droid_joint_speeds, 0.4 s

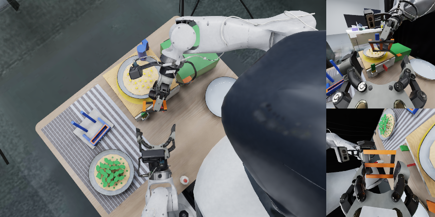R joints -27 -60 13 -75 24 -16 67, 347 24 220, -36 77 -53, 49 -32 -81, 83. L joints 92 -49 -32 -99 64 21 43, 291 70 221, 81 -57 13, -58 -82 0, 111. Camera 176 135 1134, 15 -13 -98, -65 -76 0

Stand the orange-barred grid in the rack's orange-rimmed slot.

[0.00, 0.00, 0.00, 0.00, 0.00, 0.00, 0.00, 0.66, -0.15, -0.14, 0.00, 0.06, 0.02, -0.03, -0.16, 0.07]
